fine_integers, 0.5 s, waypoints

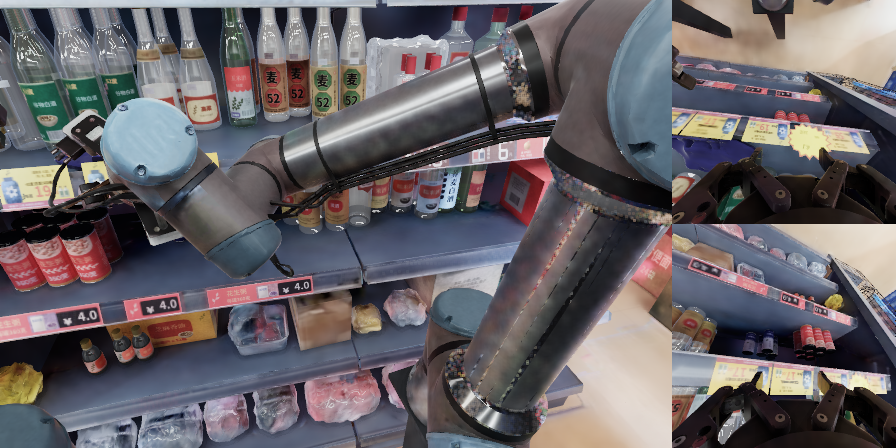R 296 142 647, 82 23 -53, -26 97 1, 86. L 367 361 724, 50 0 -87, 0 100 0, 88. Camera -311 30 929, 79 -29 -54, -34 -94 0
29599,14236,64696,-2699,21157,1673,8552,36738,36123,72442,28,26237,1,8759

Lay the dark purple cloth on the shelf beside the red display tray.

38509,9176,73435,-1458,21822,1520,8592,36738,36122,72441,28,26237,1,8760
